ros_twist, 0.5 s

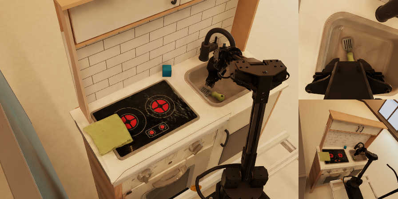R 327 -175 33, 24 -13 -96, 26 -95 19, 38. Camera -195 376 799, 55 -33 -76, -50 -86 1

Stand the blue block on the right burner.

twist: {linear: {x: 0.096, y: 0.095, z: 0.032}, angular: {x: 0.19, y: -0.23, z: -0.64}}
gripper: {position: 0.043}
